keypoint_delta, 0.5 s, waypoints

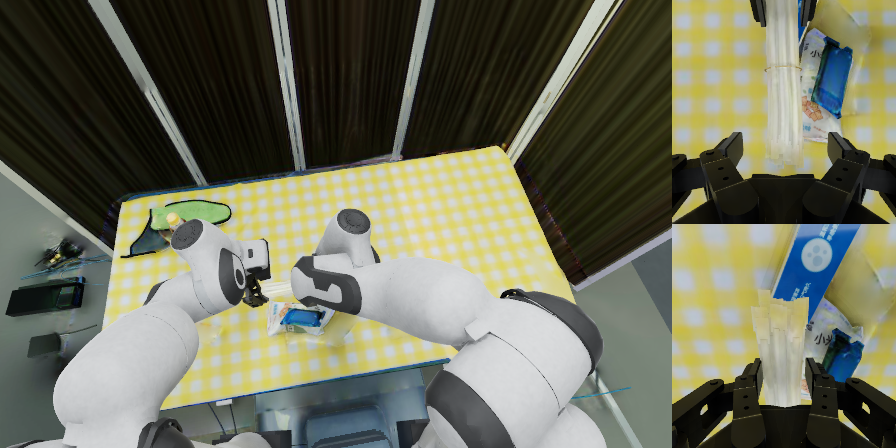R -55 990 352, -26 97 -4, 16 0 -99, 38. L -198 951 328, 26 97 3, 16 -1 -99, 74. Camera 1110, -1 88 47, 100 1 0

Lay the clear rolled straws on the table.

R490487499505500462493500536 L505511501497502496497501505
